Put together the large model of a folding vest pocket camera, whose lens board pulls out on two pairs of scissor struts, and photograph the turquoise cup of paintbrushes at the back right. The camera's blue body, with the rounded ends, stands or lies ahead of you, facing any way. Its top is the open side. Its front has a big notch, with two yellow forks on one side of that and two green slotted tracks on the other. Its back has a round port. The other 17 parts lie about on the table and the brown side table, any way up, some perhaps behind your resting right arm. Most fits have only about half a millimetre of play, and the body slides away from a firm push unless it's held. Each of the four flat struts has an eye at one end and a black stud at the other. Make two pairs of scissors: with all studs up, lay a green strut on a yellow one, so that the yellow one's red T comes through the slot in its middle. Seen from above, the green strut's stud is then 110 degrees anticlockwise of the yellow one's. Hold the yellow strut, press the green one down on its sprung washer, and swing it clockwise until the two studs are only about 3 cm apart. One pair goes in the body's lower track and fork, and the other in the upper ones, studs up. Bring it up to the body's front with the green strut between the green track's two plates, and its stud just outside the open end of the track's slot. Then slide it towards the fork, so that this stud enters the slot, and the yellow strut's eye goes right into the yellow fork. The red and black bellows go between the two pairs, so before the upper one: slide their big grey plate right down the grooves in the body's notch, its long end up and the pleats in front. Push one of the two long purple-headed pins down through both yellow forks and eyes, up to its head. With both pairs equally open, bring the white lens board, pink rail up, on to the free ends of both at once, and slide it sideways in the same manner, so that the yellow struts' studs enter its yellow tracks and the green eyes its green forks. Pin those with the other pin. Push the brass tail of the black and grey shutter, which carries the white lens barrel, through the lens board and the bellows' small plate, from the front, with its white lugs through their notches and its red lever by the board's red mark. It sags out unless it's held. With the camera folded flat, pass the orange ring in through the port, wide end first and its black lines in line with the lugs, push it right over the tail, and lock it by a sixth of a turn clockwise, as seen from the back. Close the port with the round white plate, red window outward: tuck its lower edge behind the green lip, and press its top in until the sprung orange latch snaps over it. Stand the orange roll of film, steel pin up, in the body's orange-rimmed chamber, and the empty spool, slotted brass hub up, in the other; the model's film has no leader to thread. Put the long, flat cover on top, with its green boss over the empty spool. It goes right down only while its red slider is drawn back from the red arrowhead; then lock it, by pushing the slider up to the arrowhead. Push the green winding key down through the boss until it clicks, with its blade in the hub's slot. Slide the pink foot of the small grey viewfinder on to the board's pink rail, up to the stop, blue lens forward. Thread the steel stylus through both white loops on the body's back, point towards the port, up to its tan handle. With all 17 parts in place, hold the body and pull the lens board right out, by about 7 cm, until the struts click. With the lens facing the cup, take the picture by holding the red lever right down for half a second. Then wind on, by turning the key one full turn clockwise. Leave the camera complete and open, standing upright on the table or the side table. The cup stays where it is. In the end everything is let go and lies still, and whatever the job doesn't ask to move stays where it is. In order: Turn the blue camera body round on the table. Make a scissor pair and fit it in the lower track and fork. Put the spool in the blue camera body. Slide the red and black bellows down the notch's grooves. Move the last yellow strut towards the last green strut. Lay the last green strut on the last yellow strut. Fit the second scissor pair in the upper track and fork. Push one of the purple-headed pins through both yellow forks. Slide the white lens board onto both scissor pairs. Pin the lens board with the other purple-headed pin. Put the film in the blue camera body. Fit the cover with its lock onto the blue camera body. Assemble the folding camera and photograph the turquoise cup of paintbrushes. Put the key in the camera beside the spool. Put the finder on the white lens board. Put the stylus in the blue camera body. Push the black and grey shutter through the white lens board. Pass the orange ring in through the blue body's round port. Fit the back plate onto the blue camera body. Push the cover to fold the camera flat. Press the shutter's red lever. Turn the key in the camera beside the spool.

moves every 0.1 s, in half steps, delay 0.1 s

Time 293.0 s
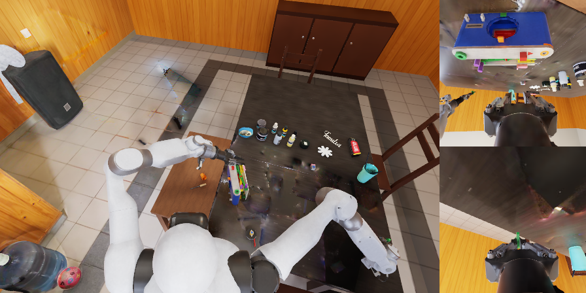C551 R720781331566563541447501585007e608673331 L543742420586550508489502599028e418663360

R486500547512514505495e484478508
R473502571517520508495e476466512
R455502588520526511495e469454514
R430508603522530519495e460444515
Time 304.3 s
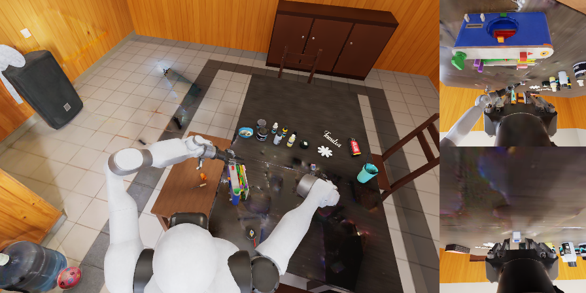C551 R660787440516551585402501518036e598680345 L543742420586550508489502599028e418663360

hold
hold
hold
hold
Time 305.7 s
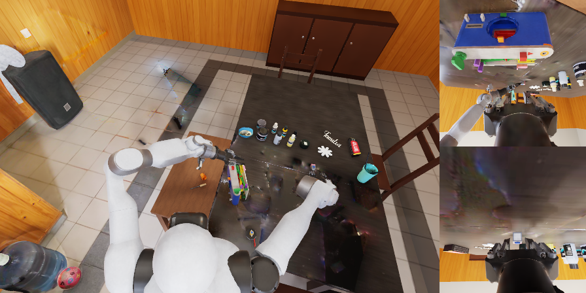C551 R660789442516550585402502518036e598683345 L543742420586550508489502599028e418663360

R503504510
R501504510
R501506510
R501506510
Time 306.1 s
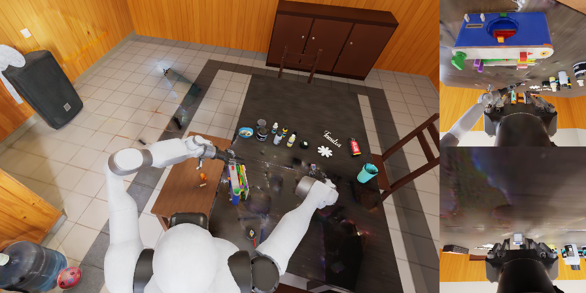C551 R661790444516550585402502518036e598685346 L543742420586550508489502599028e418663360

R501506510
R501504510
R501504510
R501504510
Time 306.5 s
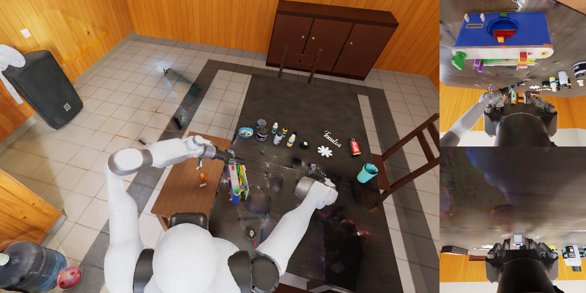C551 R661791445516550585402502518036e598686346 L543742420586550508489502599028e418663360

R500504508
R499504504
hold
hold
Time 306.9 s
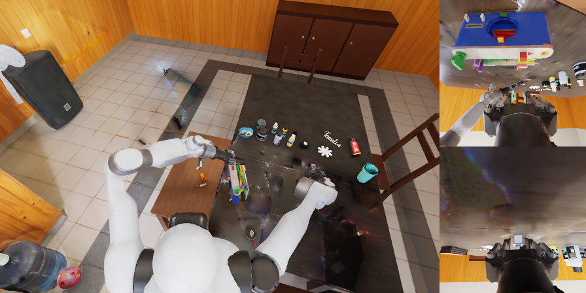C551 R661792446516550585402502518036e598688346 L543742420586550508489502599028e418663360

hold
R499500502500500500464
R499502502500500500464
R499500502500500500475
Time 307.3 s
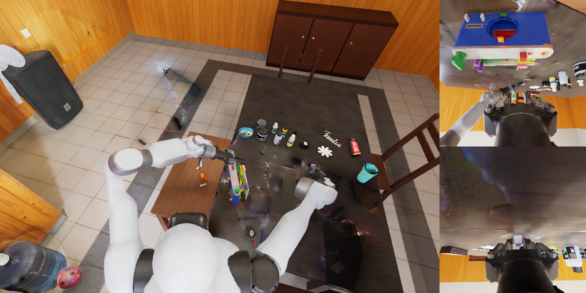C551 R661792446516550585402502518025e598688346 L543742420586550508489502599028e418663360

R500500500500500500478
R500500500500500500478
R500500500500500500478
R500466500
R500430500
R501442504
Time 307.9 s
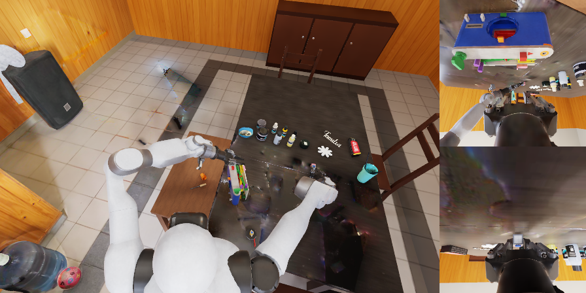C551 R661788446516551585402502518024e598685346 L543742420586550508489502599028e418663360

R500480500
R500506494
hold
hold
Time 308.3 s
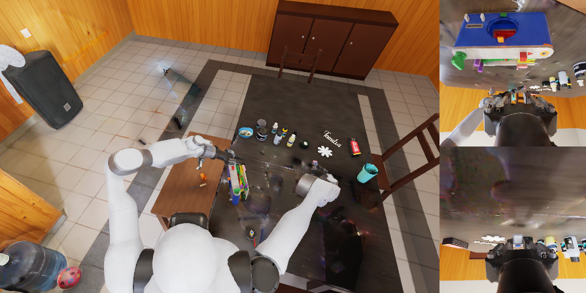C551 R661783447516550585402502518024e597680346 L543742420586550508489502599028e418664360

hold
L542476456496508486500e501508504
L613422373493522456500e503524512
L628404344491526449500e506530513
L569452401491516475500e504518509
L518488473497504495500
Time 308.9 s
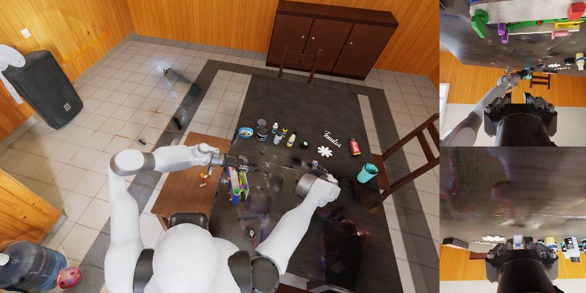C551 R661783446516550585402502518024e597680346 L560729401596529496502507600028e419667361

hold
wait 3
R503496503500502500490e498498501
R509488510502508501490e497496503
R518476522507516502490e493494504
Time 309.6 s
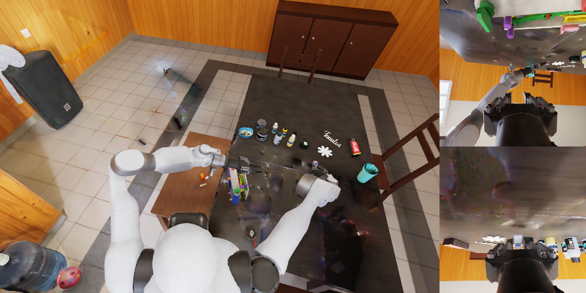C551 R662783446517550585402502519024e597680346 L561729399596527495503508600028e419668362

R522466536510524506490e487492507
R525458541511532510490e484488510
R526454543511536511490e482486511
R523456539512540513490e480484511
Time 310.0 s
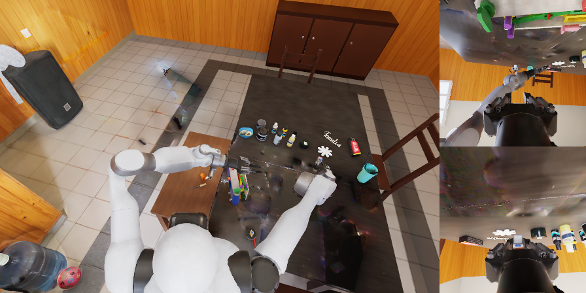C551 R669777452532547582408495539024e595679347 L561729399596527495503508600028e419668362

R516462531511544520490e476484512
R502472524507546527490e474480513
R484482519504546530490e473478513
R460492515501546535490e471478514
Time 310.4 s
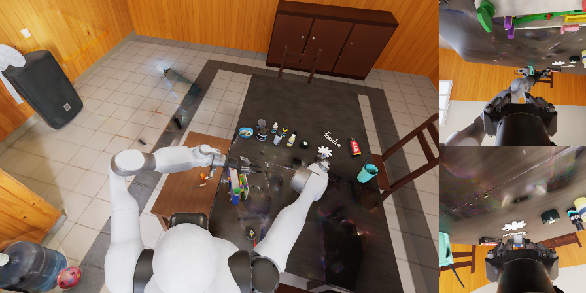C551 R673772455551549570428480567024e590675349 L562729399596527495503508600028e419668362

R432506510497544542490e468478513
R405514509493538545490e468476513
R375518506490532548490e466476511
R348520503485528552490e466476511
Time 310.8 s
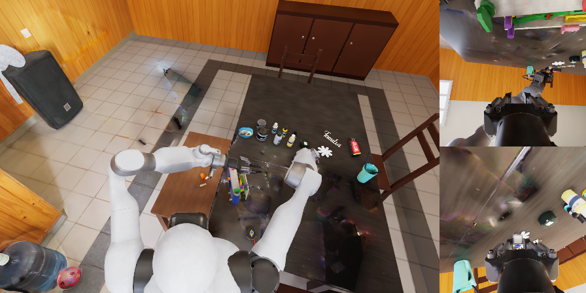C551 R659775455553569550462466586024e584671352 L562729399596527495503508600028e419668362

R322512501481520555490e465476509
R302500503481512555490e465474507
R292488497479504553490e467476507
R285476493478498551490e467478507
